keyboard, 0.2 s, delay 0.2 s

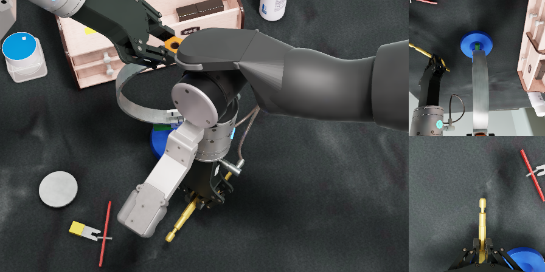R -11 809 309, -9 99 -13, -83 0 56, 10. L -46 608 426, 65 76 7, -11 1 99, 26. Camera 860, 0 89 45, 100 0 0

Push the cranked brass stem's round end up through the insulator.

R> x10 L> x26
